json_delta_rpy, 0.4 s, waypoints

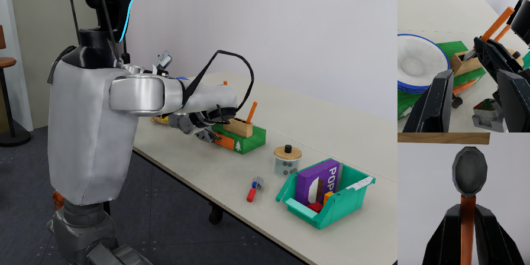R 371 -3 132, 100 6 3, -6 100 -1, 9. L 314 88 160, 69 -69 -22, -54 -69 47, 33. Camera -430 -789 526, 61 68 -40, 75 -67 0

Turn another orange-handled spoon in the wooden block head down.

{"right": {"position": {"x": 5.6, "y": -5.0, "z": 4.9}, "rotation": {"roll": 0.4, "pitch": -1.2, "yaw": -1.3}, "grip": 0.00}, "left": {"position": {"x": -0.2, "y": -0.3, "z": 0.3}, "rotation": {"roll": -0.1, "pitch": 0.2, "yaw": -0.2}}}
